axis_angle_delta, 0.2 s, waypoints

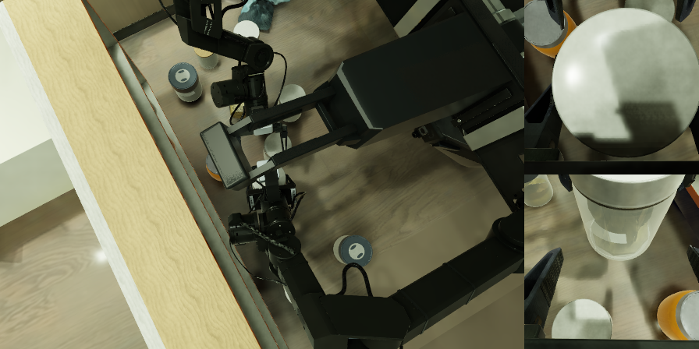R 290 -55 234, 27 82 -50, 95 -31 0, 100. L 310 11 252, -20 -61 -77, -95 31 0, 82. Camera 382 118 1055, -8 -16 -98, -89 46 0

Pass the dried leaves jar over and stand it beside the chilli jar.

right position: 0.0 0.0 0.0; rotation: 0.48 -0.70 -0.53 0.1; gripper: 10.1
left position: 0.0 0.0 0.1; rotation: -0.96 -0.21 0.18 0.2; gripper: 5.9
